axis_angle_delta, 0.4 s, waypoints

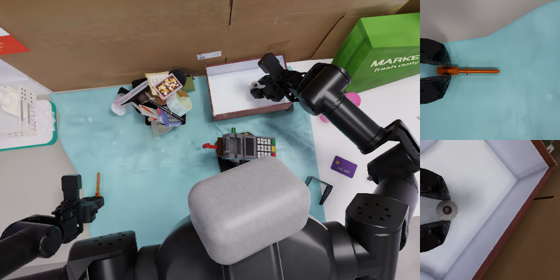R 488 -168 36, 36 34 -87, 69 -72 0, 32. L 154 445 14, 27 -2 -96, -11 -99 -1, 13. Camera 139 44 1116, 16 -2 -99, -12 -99 0

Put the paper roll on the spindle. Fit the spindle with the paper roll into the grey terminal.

right position: -0.9 1.4 13.9; rotation: 0.94 0.01 0.34 3.8; gripper: 0.0
left position: 0.0 0.0 0.0; gripper: 0.0
